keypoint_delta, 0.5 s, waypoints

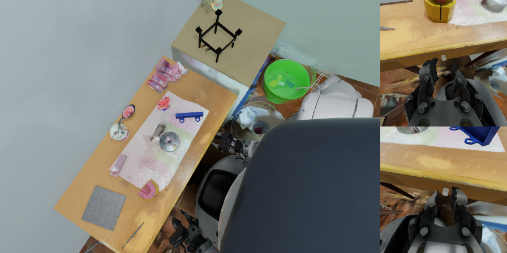R 110 933 166, -87 38 31, 33 0 94, 28. L -45 896 -160, -60 45 66, 70 -11 71, 30. Camera 972, 0 97 24, 100 0 0

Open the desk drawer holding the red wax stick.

R500500500498499496501499505 L514532504484487498479476490
